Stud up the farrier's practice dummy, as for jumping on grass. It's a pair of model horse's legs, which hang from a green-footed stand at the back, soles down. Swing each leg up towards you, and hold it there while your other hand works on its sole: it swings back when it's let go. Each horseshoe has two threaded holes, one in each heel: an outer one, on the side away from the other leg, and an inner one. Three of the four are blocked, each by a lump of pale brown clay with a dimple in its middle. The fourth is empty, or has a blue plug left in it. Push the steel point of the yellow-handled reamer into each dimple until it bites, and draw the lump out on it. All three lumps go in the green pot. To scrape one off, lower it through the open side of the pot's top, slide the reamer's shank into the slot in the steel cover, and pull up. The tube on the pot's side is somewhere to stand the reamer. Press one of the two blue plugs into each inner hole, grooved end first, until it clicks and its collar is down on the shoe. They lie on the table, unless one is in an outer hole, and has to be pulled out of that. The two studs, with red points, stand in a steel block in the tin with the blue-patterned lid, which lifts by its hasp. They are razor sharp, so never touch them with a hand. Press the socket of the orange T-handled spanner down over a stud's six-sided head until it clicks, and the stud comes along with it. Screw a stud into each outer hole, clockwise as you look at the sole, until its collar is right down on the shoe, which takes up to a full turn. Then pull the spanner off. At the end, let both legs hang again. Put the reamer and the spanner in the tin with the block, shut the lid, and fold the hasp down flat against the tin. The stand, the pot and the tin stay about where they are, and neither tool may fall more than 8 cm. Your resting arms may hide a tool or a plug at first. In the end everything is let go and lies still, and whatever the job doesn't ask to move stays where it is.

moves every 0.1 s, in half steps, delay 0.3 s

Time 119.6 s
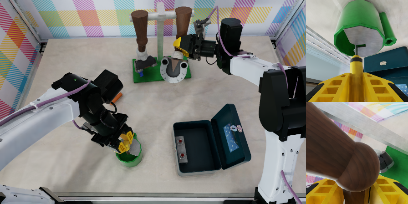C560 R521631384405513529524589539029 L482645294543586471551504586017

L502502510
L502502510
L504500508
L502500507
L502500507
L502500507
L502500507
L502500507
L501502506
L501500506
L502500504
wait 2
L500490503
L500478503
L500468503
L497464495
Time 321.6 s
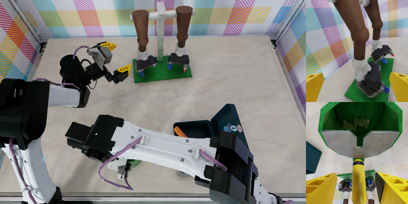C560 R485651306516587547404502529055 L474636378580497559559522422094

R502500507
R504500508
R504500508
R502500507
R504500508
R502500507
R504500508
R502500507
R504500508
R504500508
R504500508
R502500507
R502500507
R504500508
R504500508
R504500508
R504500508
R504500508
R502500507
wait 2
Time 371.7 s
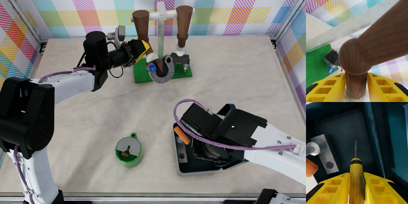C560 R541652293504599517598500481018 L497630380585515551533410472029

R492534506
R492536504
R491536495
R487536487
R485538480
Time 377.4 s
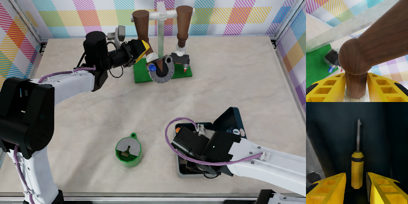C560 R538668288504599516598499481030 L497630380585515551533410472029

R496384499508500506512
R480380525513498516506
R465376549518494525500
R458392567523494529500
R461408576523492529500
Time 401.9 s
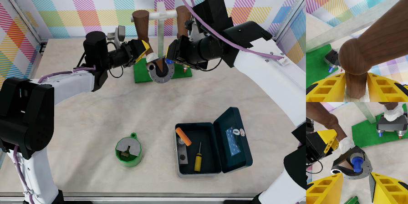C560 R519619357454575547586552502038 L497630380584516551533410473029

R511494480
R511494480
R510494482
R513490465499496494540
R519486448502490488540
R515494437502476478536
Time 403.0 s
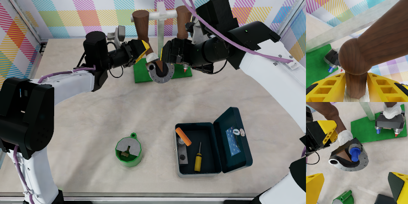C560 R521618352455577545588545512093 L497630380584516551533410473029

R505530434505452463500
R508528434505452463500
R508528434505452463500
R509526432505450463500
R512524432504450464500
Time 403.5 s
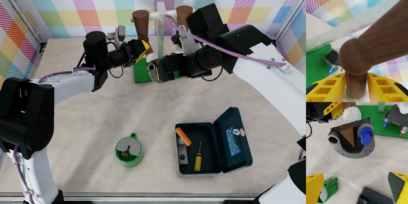C560 R518622345458583536588528539093 L497630380584516551533410473029

R514524432504450464500
R514522432504450464500
R516520430502448466500
R517518431502448466500
R520520431499448466500
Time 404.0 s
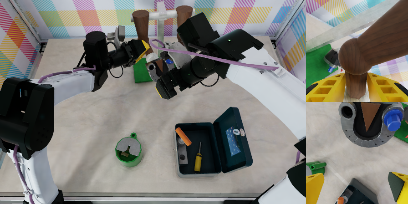C560 R517626338463589528576511564093 L497630380584516551533410473029

R521518430499448466500
R523518428498446467500
R524518429498446467500
R527518429498446467500
R529516430498446467500
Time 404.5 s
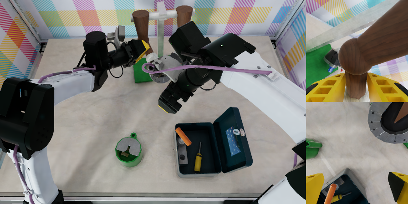C560 R517629331469593521553498585093 L497630380584516551533410473029

R529514430497446469500
R530512429496446471500
R531512430496444471500
R534512430494444469500
R535510428494444469500
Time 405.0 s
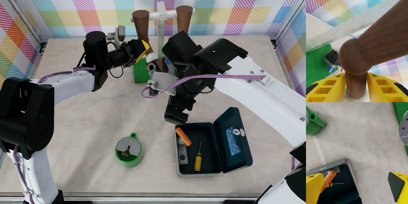C560 R517632324476596515524490597093 L497630380584516551533410473029

R537510429493444471500
R538508428491444470500
R540506429491444470500
R541506430491444470500
R543506432490444471500
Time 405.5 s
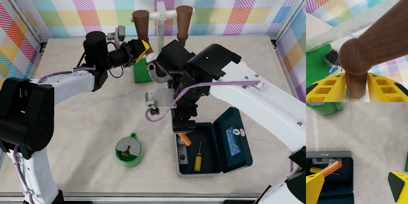C560 R518634317484598510490489599093 L497630380584516551533410473029

R546506431488444470500
R545512436489450473500
R542518442489460476500
R542518449491472480500
R535516457491482482500
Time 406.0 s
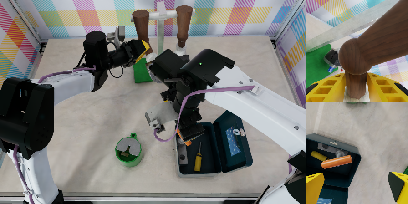C560 R519636311491600505458492590093 L497630380584516551533410473029

R530512463494488485500
R527512467495492488500
R524514471496494489500
R522514474496496492500
R520514475498496493500
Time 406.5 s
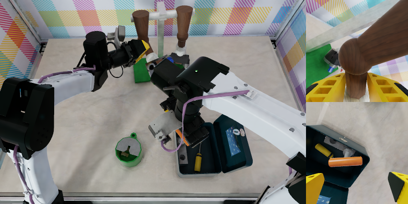C560 R522640307497600501446498584093 L497630380584516551533410473029

R519508477498496493500
R519500477498496493500
R518496478498496493500
R519496477498496493500
R520496475498498493500
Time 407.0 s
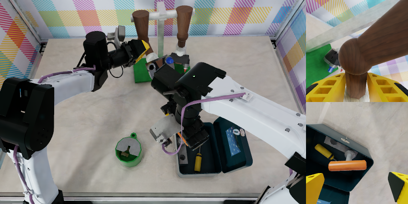C560 R522643307498600500445499584093 L497630380584516551533410473029

R520496475496498492500
R522496474498498490500
R522496474498498490500
R522496474498498490500
R522496474496498492500
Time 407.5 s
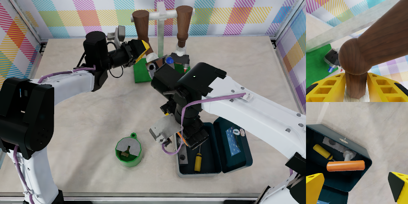C560 R522643307497600501445498584093 L497630380584516551533410473029

R522496474496498492500
R519496477496498492500
R518498478495498491500
R518500478495498491500
R518500478495498491500
R518500478495498491500
R518500478495498491500
R518500478495500491500
R519500480494500492500
R518500484495500493500
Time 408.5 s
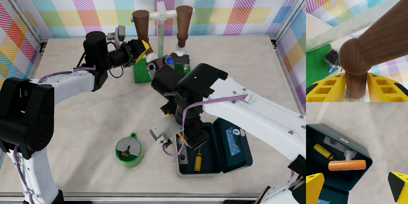C560 R522643306497600502445497583093 L497630380584516551533410473029

R516500487497500495500
R516498487497502495500
R514498489497502495500
R513498487
R513498487
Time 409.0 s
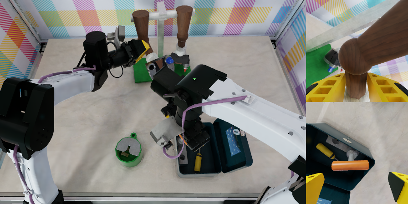C560 R523643305499600501444499583093 L497630380584516551533410473029

R512498489
R512498489
R512498489
R512498489
R512498489
R510498490
R508500494
R505500494
R503502497
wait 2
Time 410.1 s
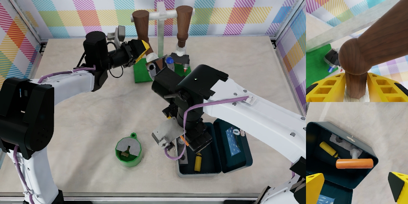C560 R524642304501600500444500583093 L497630380584516551533410473029

hold
R498510496
R495520493
R494526492
R487526497
R482516506505500507500
R480514512506500508500
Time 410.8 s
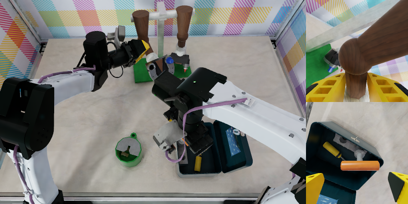C560 R526644302504600498444504583093 L497630380584516551533410473029

R482514516508500509500
R483516515506500508500
R483516515506500508500
R483516515506500508500
R483518515506500508500
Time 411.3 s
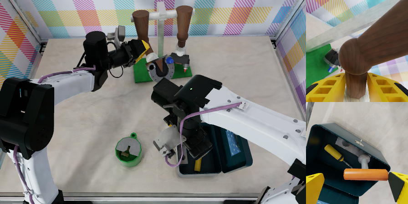C560 R526648300505600497444505583093 L497630380584516551533410473029

R483512515506500508500
R483506515506500508500
R483502515506500508500
R484502513505500507500
R486502511505500507500
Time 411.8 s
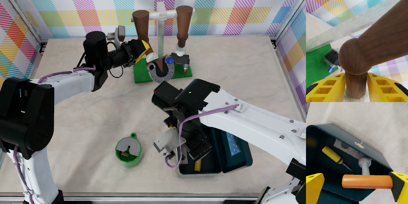C560 R526651300504600497444505583093 L497630380584516551533410473029

R486502511505500507500
R486502511505500507500
R486500511505500507500
R486500511505500507500
R487500510503500505500
R488500508
R490500510
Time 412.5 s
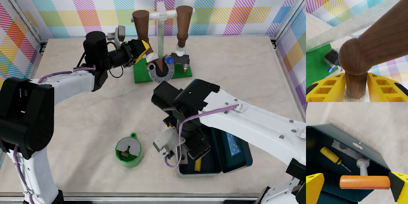C560 R525651301503600498444504583093 L497630380584516551533409473029

R490500510
R490500510
R488500508
R488500508
R491500508
R491500508
R492500506
R492500506
R492500506
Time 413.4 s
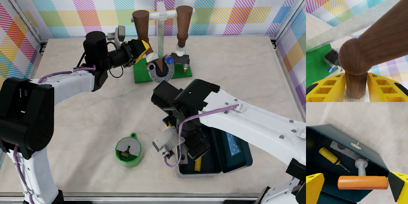C560 R525651301503600499444503583093 L497630380584516551533409473029

R492500506
R492500506
R493500505
R495500503
R495500503
R496500502
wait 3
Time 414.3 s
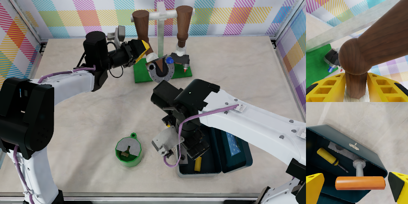C560 R524651302502600500444501583093 L497630380584516551533409473029

R496500502500500500460
R496500502500500500460
R496500502500500500460
R497500500500500500460
R497500500500500500460
R497500500500500500460
hold
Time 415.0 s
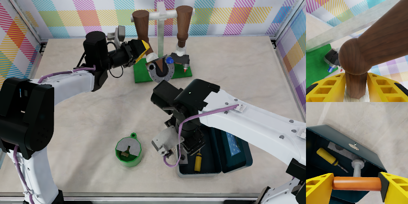C560 R524651302502600500444501583064 L497630380584516551533409473029

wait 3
R499506502500500500508
R500512500
R500514500
R500514500
R500514500
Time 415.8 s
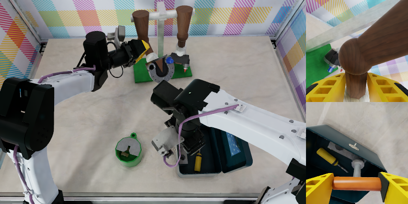C560 R524651302502600500444501583064 L497630380584516551533409473029

R501514498
R501514498
R503514497
R503514497
R503514497
R503514497
R502508501493500499509
R502500504486500499500
R502494504487500500500
R497488503489500501500
R500484500490500502500
R500478500490498502500
R500474500490498502500
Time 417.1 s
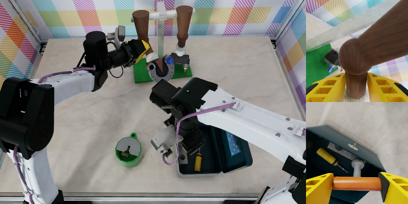C560 R524651302502600498444503583064 L497630380584516551533409473029

R501470498493498502500
R504468498493500502500
R504466498493500502500
R504460498493500502500
R504456498493500502500
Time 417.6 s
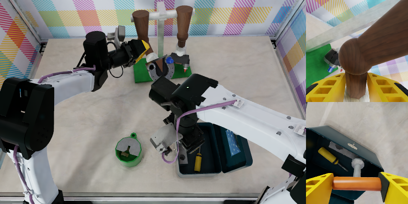C560 R523649302502600497444503583064 L497630380584516551533409473029

R508450496493500502500
R509444495495500503500
R511440493
R517438488496500502500
R521452486
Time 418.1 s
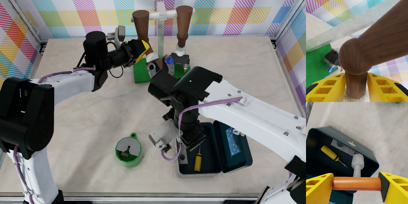C560 R522643303500600498444502583064 L497630380584516551533409473029

R524468486494500498500
R523476488494500498500
R519476490
R518478491
R516478493
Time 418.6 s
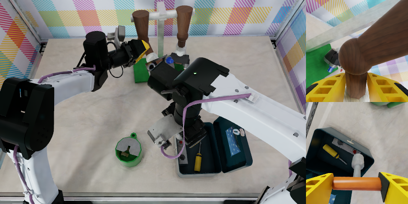C560 R521637303499600499444500583064 L497630380584516551533409473029

R516478493
R516476493
R516476493
R516478493
R516476493
R516476493
R516478493
R516478493
R516478493
R516476493
R516478493
R515478494
R514480496
R512480495
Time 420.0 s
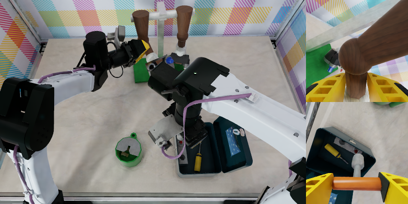C560 R522637303499600498444501583064 L497630380584516551533409473029

R511480496
R511480496
R511480496
R511482496
R511482496
R511484496
R508484496
R508486496
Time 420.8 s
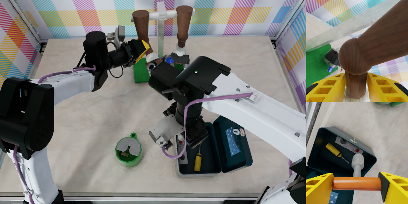C560 R523636302500600497444502583064 L497630380584516551533409473029

R507486498
R507486498
R508486496
R507486498
R508486496
R507486498
R507488498
R507488498
R507488498
R507488498
R507488498
R507488498
R507488498
R507488498
R505490497
R503496497
hold
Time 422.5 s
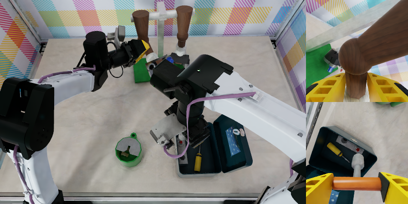C560 R523635302499600497444502583064 L497630380584516551533409473029

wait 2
R498516499498494499500
R497532500497488497500
R496546502495482496500
R495560503495480493500
R492564506497484495500
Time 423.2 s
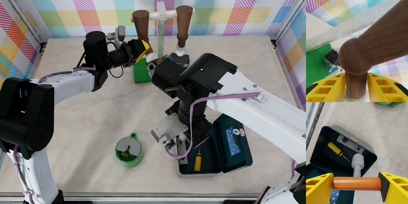C560 R524634302499600497443502582064 L497630380584516551533409473029

R488566508497486495500
R488566508497490495500
R490566510498494496500
R491566508498496496500
R492564506
